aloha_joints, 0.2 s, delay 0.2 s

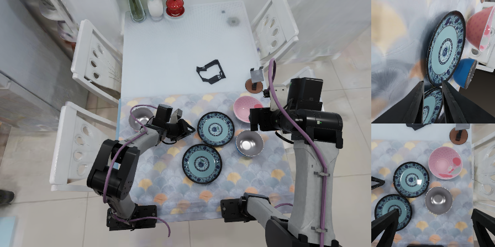R joints -12 76 90 -78 -6 -11, 282 -271 309, 46 1 -89, 1 -100 -1, 90. L joints -23 111 56 -2 40 -47, 335 -34 60, 12 -76 -64, 13 -63 77, 22. Camera 55 -5 885, 36 -1 -93, -7 -100 -2
[-0.406, 1.932, 0.974, -0.043, 0.705, -0.812, 0.24, -0.208, 1.322, 1.572, -1.359, -0.105, -0.193, 1.00]

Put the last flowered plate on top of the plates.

[-0.407, 1.940, 0.975, -0.042, 0.686, -0.814, 0.24, -0.208, 1.322, 1.572, -1.359, -0.105, -0.193, 1.00]
